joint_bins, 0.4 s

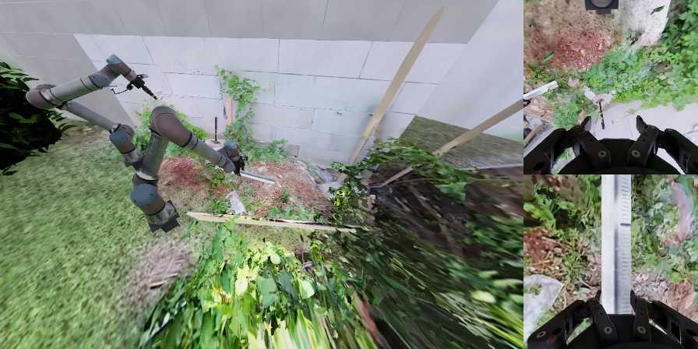R joints 82 -53 108 -155 -93 61, 634 -355 68, 16 -8 -98, 92 37 12, 57. L joints 71 -125 113 -103 -82 -15, 379 428 540, 47 -2 -88, 2 100 -1, 88. Camera 137 -1172 998, 47 52 -71, 74 -67 0

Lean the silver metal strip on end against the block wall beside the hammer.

128 117 126 142 128 128 51 128 128 128 128 128 128 255
